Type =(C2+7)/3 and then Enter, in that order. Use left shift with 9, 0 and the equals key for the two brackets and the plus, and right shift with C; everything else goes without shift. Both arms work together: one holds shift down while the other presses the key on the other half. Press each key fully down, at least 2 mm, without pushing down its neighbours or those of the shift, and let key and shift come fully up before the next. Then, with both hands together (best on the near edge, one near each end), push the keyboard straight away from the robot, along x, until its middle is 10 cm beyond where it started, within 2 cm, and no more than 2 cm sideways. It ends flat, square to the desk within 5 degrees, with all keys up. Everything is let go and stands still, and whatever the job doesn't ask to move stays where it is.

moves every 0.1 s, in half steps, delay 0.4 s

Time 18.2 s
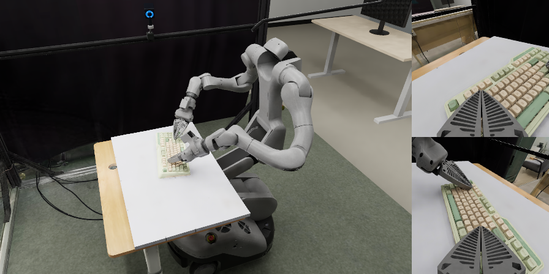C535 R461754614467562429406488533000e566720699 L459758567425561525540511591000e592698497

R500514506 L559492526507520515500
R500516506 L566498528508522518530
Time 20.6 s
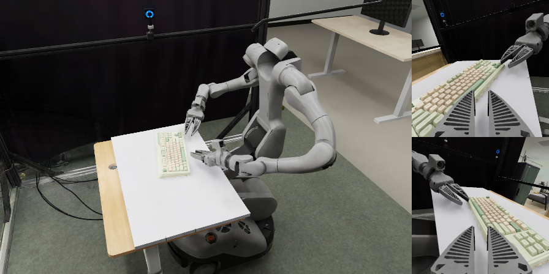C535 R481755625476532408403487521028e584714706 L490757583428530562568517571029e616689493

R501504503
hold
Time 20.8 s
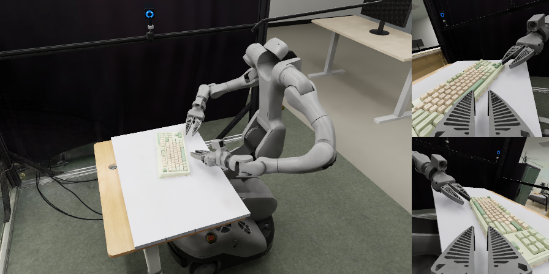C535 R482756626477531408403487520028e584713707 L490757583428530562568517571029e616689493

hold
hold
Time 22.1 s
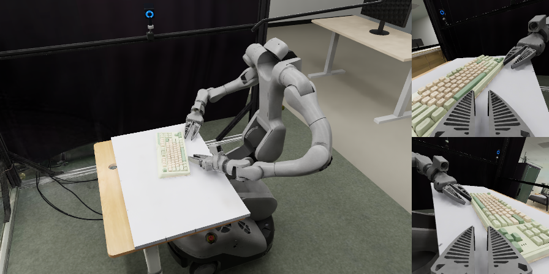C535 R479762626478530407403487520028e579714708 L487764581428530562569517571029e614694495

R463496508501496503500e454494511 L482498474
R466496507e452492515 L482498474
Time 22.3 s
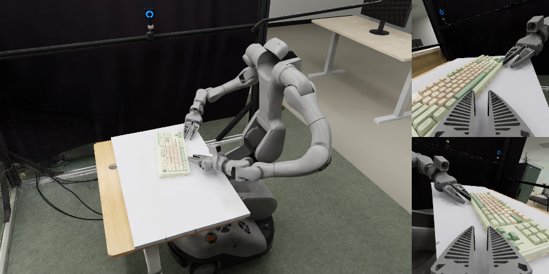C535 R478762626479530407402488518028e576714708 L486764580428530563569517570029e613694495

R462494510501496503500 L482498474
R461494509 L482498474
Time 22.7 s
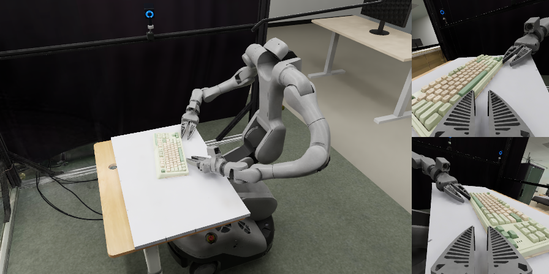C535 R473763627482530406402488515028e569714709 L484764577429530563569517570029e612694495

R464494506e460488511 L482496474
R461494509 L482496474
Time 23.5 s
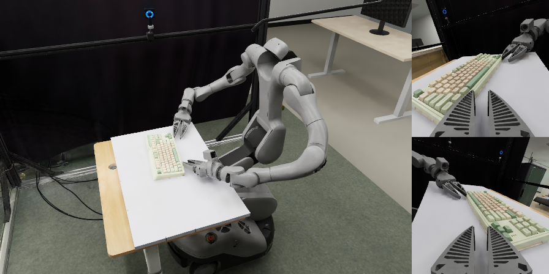C535 R462763629484530406402488513028e555713708 L479764570429530563569517570029e609694495

R464492504 L484496475
R464492504 L484496475
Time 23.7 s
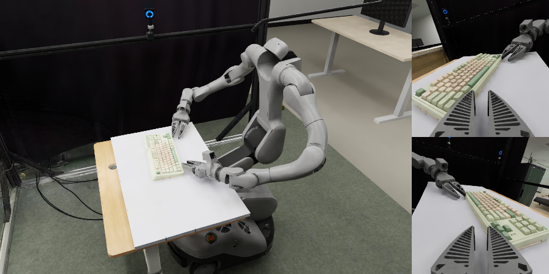C535 R461763629484530406402488512028e553713708 L479764568429530563569517570029e609694495

R465492502e465492496 L484496475
R464494504e464488500 L484496475
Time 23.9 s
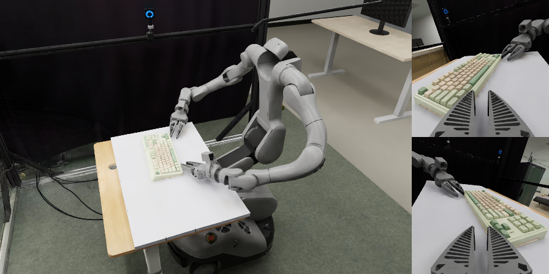C535 R457763630484530406402487513028e551712708 L478764567429531563569517570029e608694495

R461492507 L485496476
R457490508 L485496476
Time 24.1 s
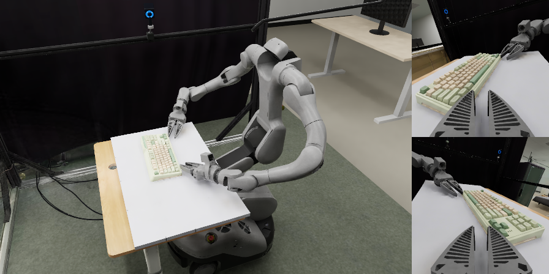C535 R454763630484530406402488513028e547712706 L477764564429530563569517570028e607694494

R462490505 L485496476
R465492502 L484496475
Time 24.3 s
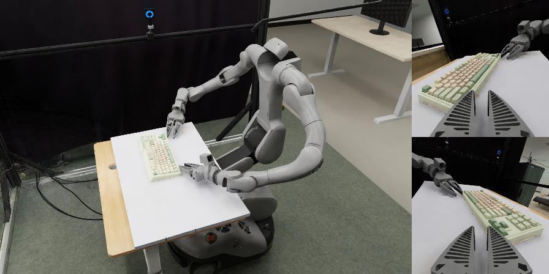C535 R453763630485530406402488512028e545712706 L476764563429531563569517570029e606694494

R470492502e470490494 L485496476
R474494501e473488499 L486494480
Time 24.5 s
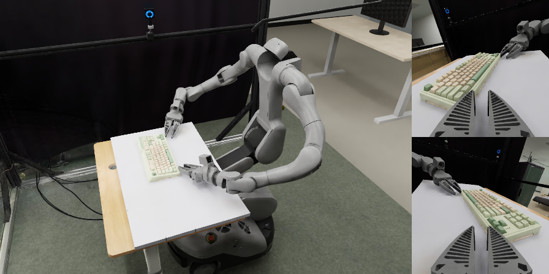C535 R450763631484530406402487513028e542712705 L475764561429531563569517570029e606694494

R487490508 L498494489
R499488508 L508494496
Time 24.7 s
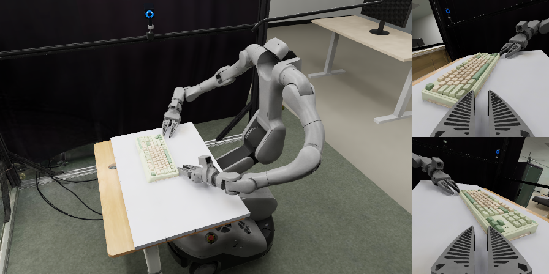C535 R447762632484530406402487513028e540712703 L474764559429531563569517570029e605695494

R522476515 L526482503
R539468521 L545470510
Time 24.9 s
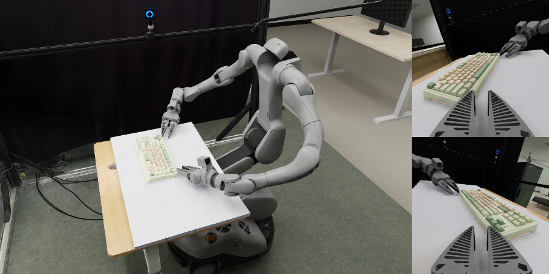C535 R446763631484530406402488512028e538711703 L473764558429531563569517570029e605695494

R550456527503498499540 L556454510501500498540
R554444528503498497540e541424585 L559444509501500496540e552438480
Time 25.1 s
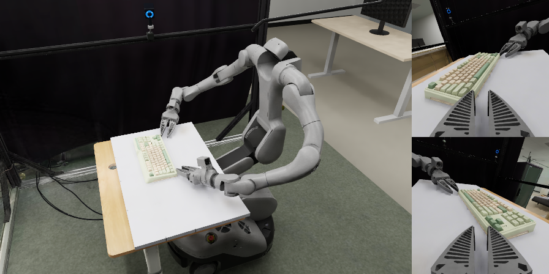C535 R445762632483530406402487514028e538710705 L473763557428530562568517571029e606694494

R546442525501498496540e534420576 L553446506499502496540e546438485
R542450524503498497540 L552458510500502494540
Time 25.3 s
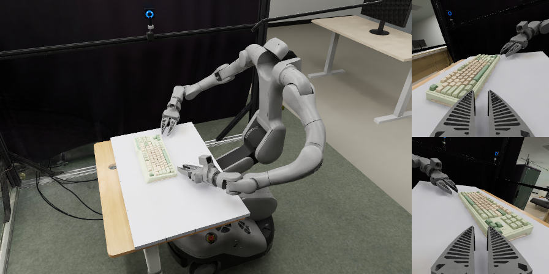C535 R448757634482529406402486514028e542707710 L477759558427529562568518571029e609690492

R528462517503498499540 L536470507499500496540
R529480508503496497527 L526482505499500496526
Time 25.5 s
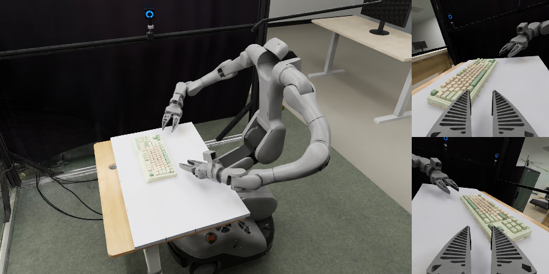C535 R453749637482528406402486514070e547699719 L482749558427528562568518571071e615683490

R514490503501498498512e513498505 L516492504501500496511e516494502
R508500501e511510498 L508500503e515510505
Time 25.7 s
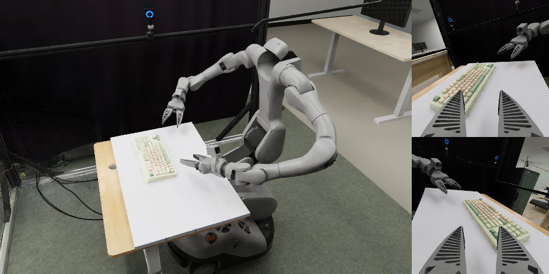C535 R454743639482528406402486515093e549694723 L485745559427528562568518571094e617678489

R506506500 L509512505
L505508504
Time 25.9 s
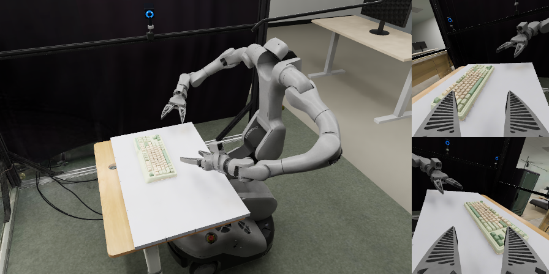C535 R457741640483530406402486513116e550690726 L487743559427530562568517571117e618674488

L504504501
L502504501
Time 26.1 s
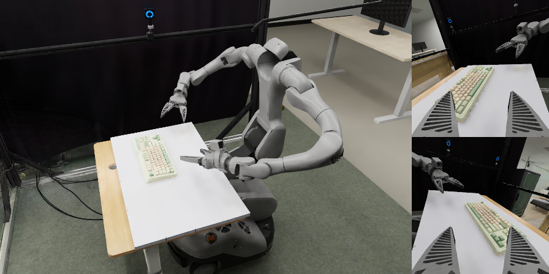C535 R457741640483529406402487513118e551690726 L488742559428529562568517571119e619674488

hold
hold
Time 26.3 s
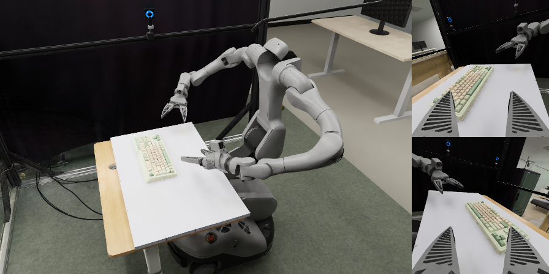C535 R457741640483529406402487514118e551690726 L488742559428530562568516571119e620674489

hold
hold
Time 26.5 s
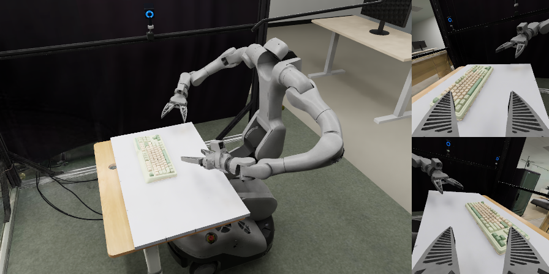C535 R457741640483529406402487513118e551690726 L488742559428530562568516571119e620674489

hold
hold
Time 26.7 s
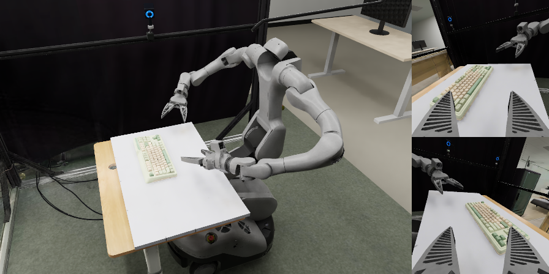C535 R458741640483529406402487513118e551690726 L488743559428530562568516571119e620674489

hold
hold
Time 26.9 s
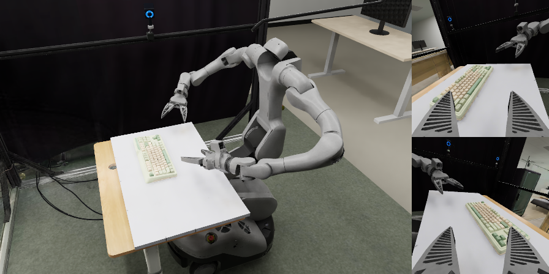C535 R458741640483529406402487513118e551690726 L488743559428530562568516571119e620674489

hold
hold
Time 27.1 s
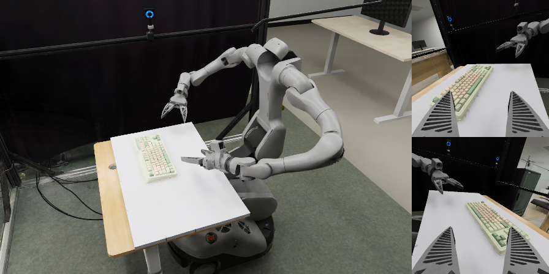C535 R458741640483529406402487513118e551690726 L488743559428530562568516571119e620674489

hold
hold
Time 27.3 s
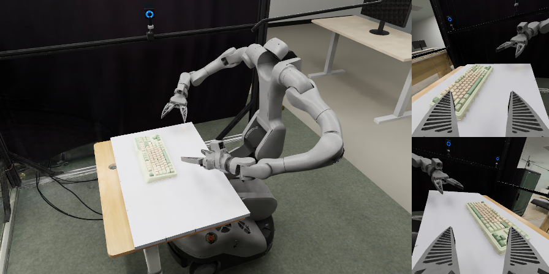C535 R458741640483529406402487513118e551690726 L488743559428530562568516571119e620674489

hold
hold
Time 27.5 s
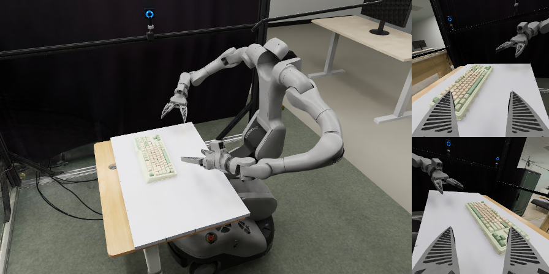C535 R458741640483529406402487513118e551690726 L488743559428530562568516571119e620674489

done
